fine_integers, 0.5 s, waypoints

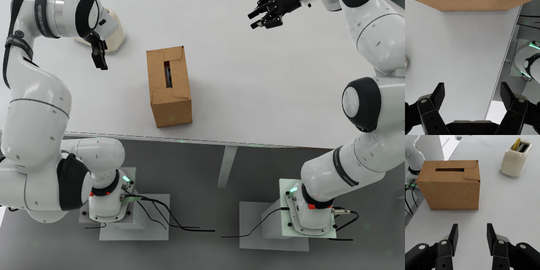R 498 -116 317, -17 80 -58, 98 20 0, 42. L 309 373 306, -1 4 -100, -98 -19 0, 79. Camera -313 19 1129, 41 2 -91, 6 -100 1
49793,-11589,31711,-14463,-17758,-7497,4223,30856,37315,30573,-23998,19874,466,7949

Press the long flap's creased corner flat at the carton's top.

done
